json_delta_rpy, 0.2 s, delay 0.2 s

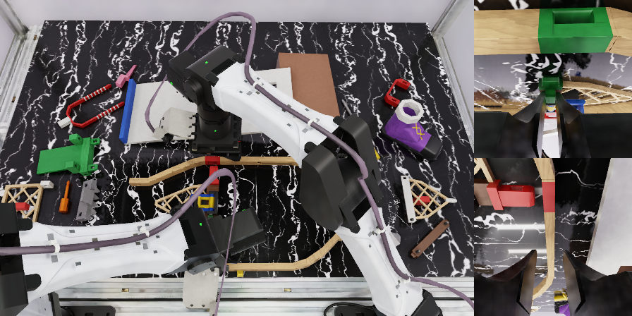R 341 -13 61, -1 1 -100, 100 0 -1, 30. L 185 34 25, 25 0 -97, 2 100 0, 10. Camera -10 -11 724, 45 -1 -89, 0 -100 1

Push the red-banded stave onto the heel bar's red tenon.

{"right": {"position": {"x": -0.6, "y": 0.2, "z": -7.5}, "rotation": {"roll": 0.0, "pitch": -0.1, "yaw": 0.0}}, "left": {"grip": 0.00}}
